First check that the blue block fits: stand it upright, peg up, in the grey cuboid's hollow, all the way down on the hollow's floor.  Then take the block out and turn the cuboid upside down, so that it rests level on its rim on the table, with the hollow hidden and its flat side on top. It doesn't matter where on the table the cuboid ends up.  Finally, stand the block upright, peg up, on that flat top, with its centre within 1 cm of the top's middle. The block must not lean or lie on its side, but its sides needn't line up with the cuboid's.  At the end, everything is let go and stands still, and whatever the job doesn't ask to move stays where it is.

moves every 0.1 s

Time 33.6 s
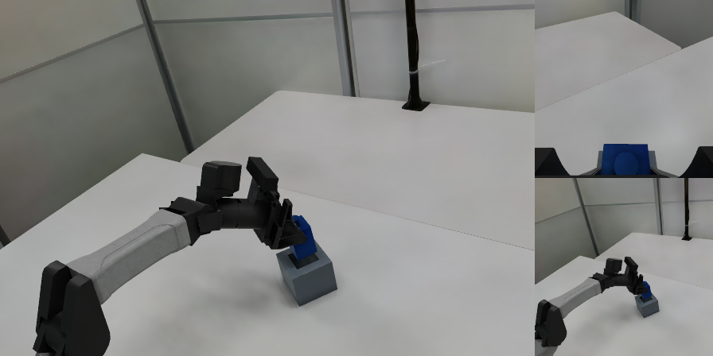C532 R482654436582546533536502407042

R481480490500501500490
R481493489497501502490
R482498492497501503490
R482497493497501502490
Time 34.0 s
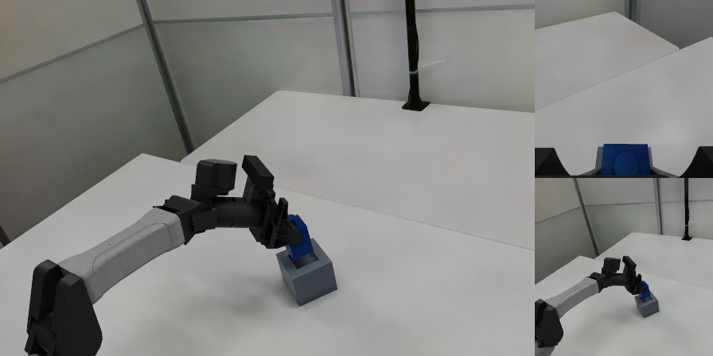C532 R480653435582547532536501407042

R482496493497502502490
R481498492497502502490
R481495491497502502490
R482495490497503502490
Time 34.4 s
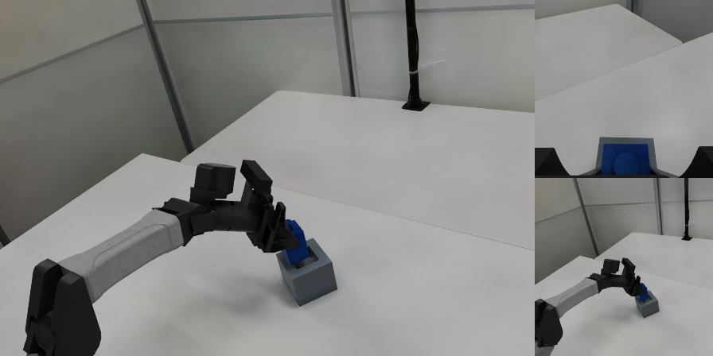C532 R478656435580550532538499407042

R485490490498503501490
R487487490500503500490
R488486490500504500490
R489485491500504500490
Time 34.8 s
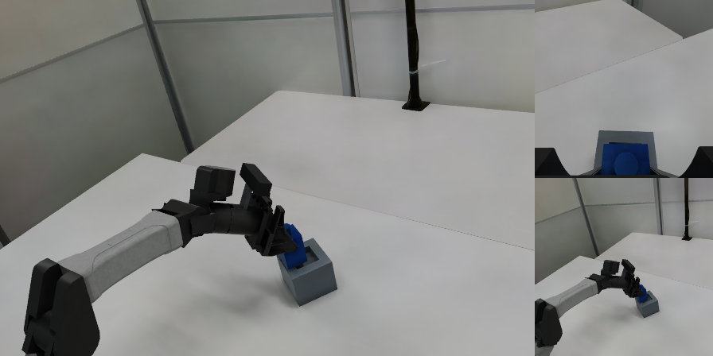C532 R477658434580552531538498407042

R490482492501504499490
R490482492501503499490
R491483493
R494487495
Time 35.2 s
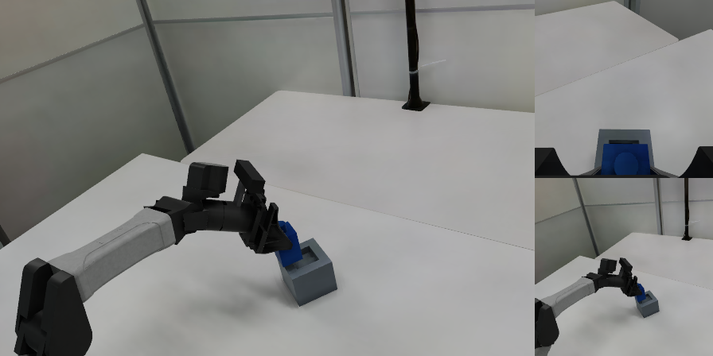C532 R475654433581550530536499407042

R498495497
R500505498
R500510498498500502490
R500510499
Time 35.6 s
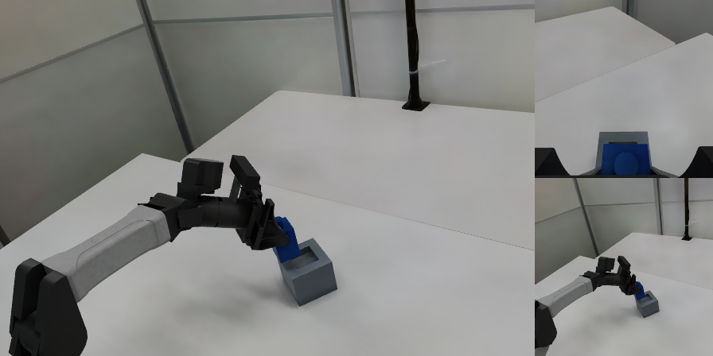C532 R474652432581550530535499406042

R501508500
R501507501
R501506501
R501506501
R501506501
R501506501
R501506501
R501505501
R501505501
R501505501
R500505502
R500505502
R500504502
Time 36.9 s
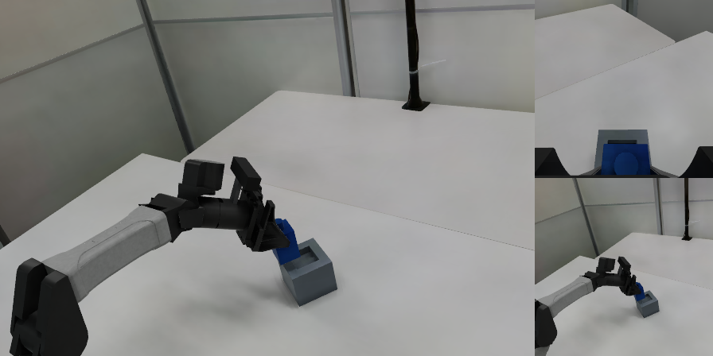C532 R474653432581551529535498406042

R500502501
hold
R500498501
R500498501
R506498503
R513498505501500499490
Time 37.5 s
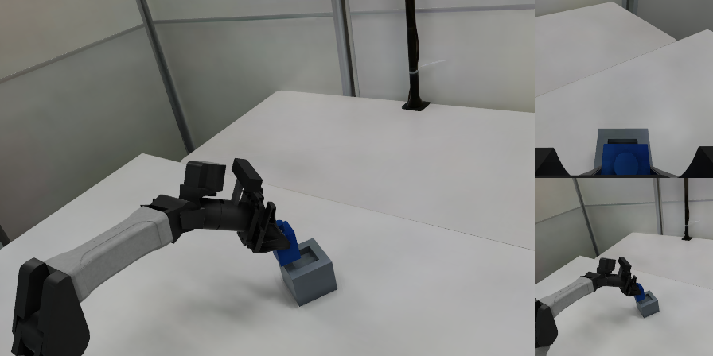C532 R474654433581551529535498406042

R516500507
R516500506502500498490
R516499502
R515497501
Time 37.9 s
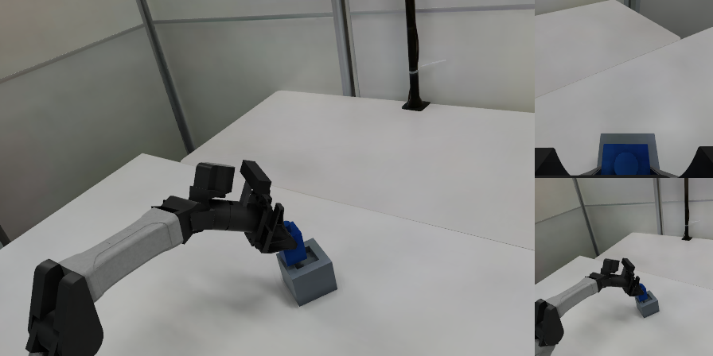C532 R477657435580551530535499407042

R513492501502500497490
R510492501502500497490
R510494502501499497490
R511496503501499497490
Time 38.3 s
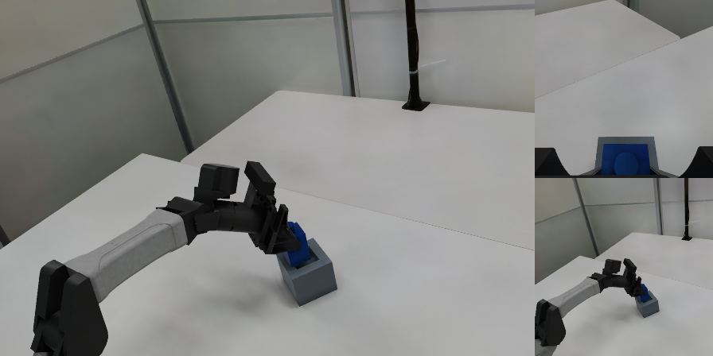C532 R479658435580552530535499406042

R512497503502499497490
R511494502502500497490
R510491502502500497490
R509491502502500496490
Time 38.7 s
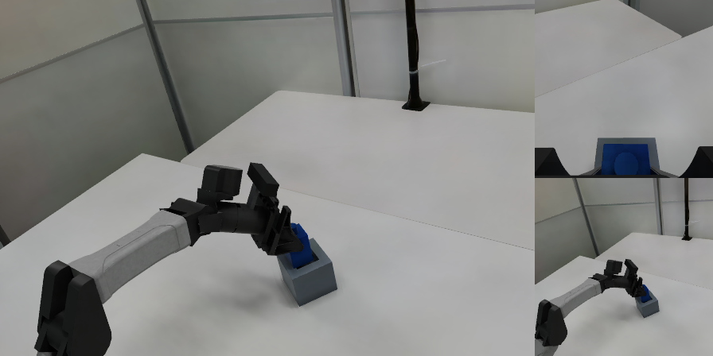C532 R480659436580552530535499406042

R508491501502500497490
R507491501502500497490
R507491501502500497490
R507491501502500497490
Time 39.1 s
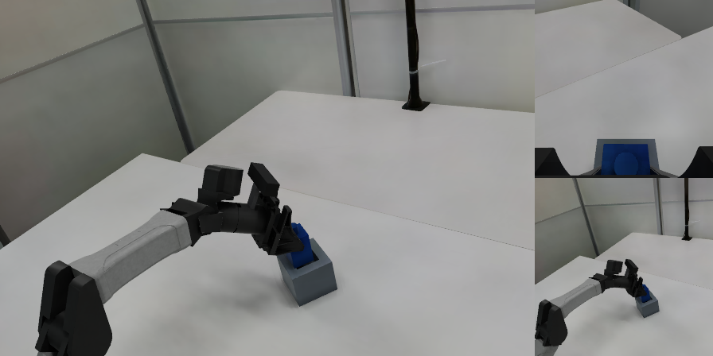C532 R480659436580551530535499406042

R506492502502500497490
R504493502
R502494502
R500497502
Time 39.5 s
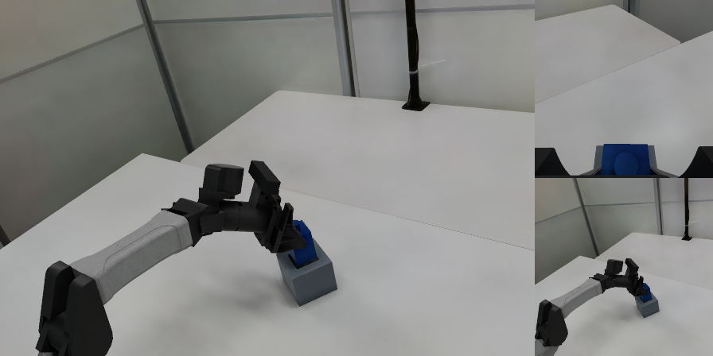C532 R482658436581549531535500406042

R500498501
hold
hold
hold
